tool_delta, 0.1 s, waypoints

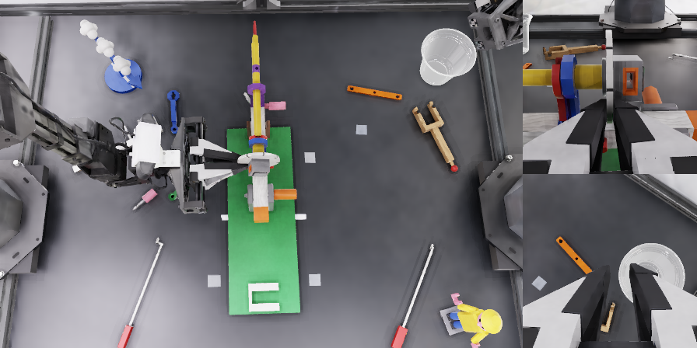R 290 539 396, -38 76 52, 81 -1 59, 14. L -41 708 228, 100 -2 3, 3 0 -100, 4. Camera 800, -1 96 29, 100 1 0

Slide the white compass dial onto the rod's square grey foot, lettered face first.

R500500500500500500501 L497501502500512500496
